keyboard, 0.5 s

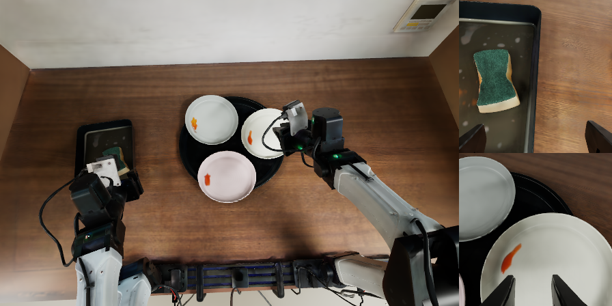R 146 657 332, -45 61 65, 85 7 52, 26. L -299 666 193, -17 64 75, 97 -4 25, 69. Camera 794, 0 93 36, 100 0 0

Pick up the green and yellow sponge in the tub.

R> a36 f10 w60 k13 q6 x1 L> a24 f13 w13 k12 q4 l4 x1
